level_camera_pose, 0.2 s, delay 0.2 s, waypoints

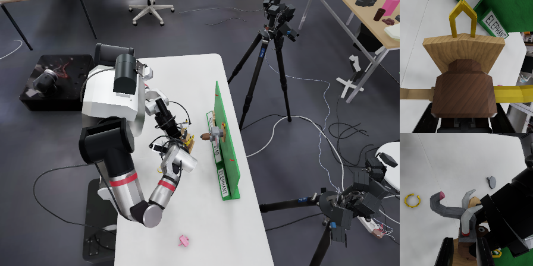R -144 1077 654, -27 72 64, 26 -58 77, 25. L -123 1137 715, 42 73 -53, 40 -68 -62, 57. Camera 1285, 0 82 57, 100 0 0
R464769413473572564526442577025 L469784429542573447540432438057

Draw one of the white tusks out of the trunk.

R462771416476574563527443577025 L469784429542573446540432439017
